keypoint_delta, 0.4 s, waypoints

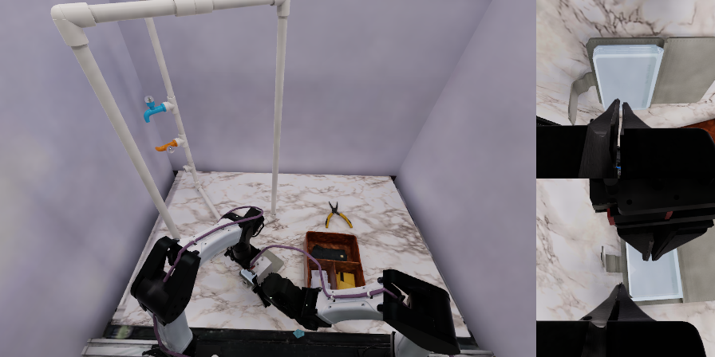R -31 780 278, -64 50 59, 68 0 74, 0. L -49 785 333, 3 100 1, 63 -3 78, 0. Camera 834, 1 71 71, 100 -1 0

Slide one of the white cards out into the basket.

R501500503499500499498500499 L497502498493501495493500495
